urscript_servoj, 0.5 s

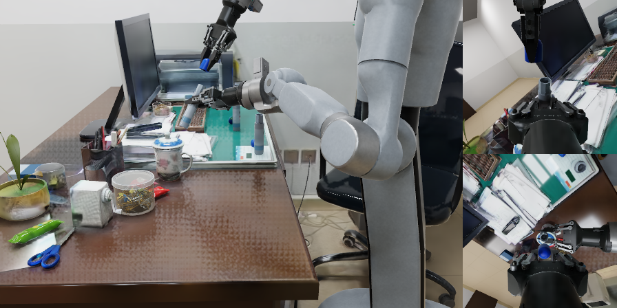R joints 65 72 -105 107 -66 26 3, 487 47 293, 29 42 -86, -92 38 -13, 27. L joints 68 -61 10 -118 -4 38 -30, 525 72 191, 96 -14 -23, -24 -84 -49, 23. Camera -62 1186 488, 36 -87 -34, -92 -38 -1
servoj([1.1302, 1.2533, -1.8281, 1.8635, -1.1602, 0.4584, 0.0438]) # right
rq_move(187) # right
servoj([1.1847, -1.0719, 0.1704, -2.0650, -0.0666, 0.6677, -0.5265]) # left
rq_move(197) # left

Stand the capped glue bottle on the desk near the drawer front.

servoj([1.0677, 1.2545, -1.8575, 1.8674, -1.1974, 0.4065, 0.0093]) # right
rq_move(255) # right
servoj([1.1835, -1.0738, 0.1719, -2.0645, -0.0643, 0.6652, -0.5256]) # left
rq_move(255) # left
